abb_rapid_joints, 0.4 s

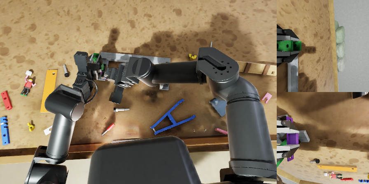R joints 99 -164 -66 -83 14 6 22, 492 122 74, 33 58 -74, 17 74 65, 30. L joints -9 21 -16 -116 32 49 17, 564 154 147, 89 -20 -41, -22 -98 -1, 26. Camera 146 -2 848, 30 -4 -95, -11 -99 0
T_ROB_R: MoveAbsJ [98.5,-164.3,-65.5,-83.5,13.9,6.2,21.7], vmax, fine, tool0;
T_ROB_R: g_MoveTo 29.8;
T_ROB_L: MoveAbsJ [-9.2,21.3,-16.1,-115.7,31.6,48.6,17.1], vmax, fine, tool0;
T_ROB_L: g_MoveTo 26.0;

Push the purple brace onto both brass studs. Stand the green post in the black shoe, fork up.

T_ROB_R: MoveAbsJ [98.6,-164.7,-65.7,-81.0,13.8,4.3,21.3], vmax, fine, tool0;
T_ROB_R: g_MoveTo 15.3;
T_ROB_L: MoveAbsJ [-9.2,21.3,-16.1,-115.5,31.6,49.1,17.3], vmax, fine, tool0;
T_ROB_L: g_MoveTo 11.4;
